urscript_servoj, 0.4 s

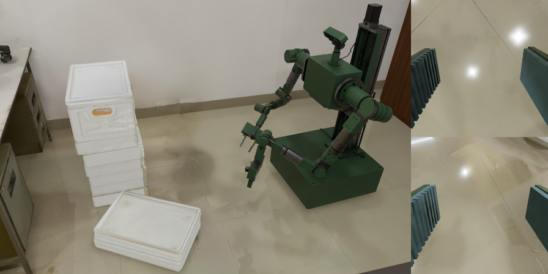R joints 94 -68 -115 -106 21 51 -35, 483 -191 269, 66 36 -66, 73 -53 44, 60. L joints -115 -96 128 -90 -9 105 2, 610 176 313, 14 -6 -99, -67 -74 -5, 57. Torso joints 272. Base. Head 0 34. Camera 1331 1548 1666, -26 -78 -56, -95 31 0
servoj([1.6362, -1.1950, -2.0004, -1.8497, 0.3697, 0.8935, -0.6190]) # right
rq_move(77) # right
servoj([-2.0074, -1.6695, 2.2320, -1.5692, -0.1576, 1.8260, 0.0305]) # left
rq_move(86) # left
set_torso([0.272])
set_base([0.000, 0.000, 0.0000])
set_head([0.0003, 0.5881])

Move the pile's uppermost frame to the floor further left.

servoj([1.6546, -1.2040, -2.2244, -1.9411, 0.2967, 1.0055, -0.8142]) # right
rq_move(81) # right
servoj([-2.1727, -1.7980, 2.2756, -1.3466, -0.2537, 1.9321, 0.1118]) # left
rq_move(90) # left
set_base([0.000, 0.000, -0.0014])
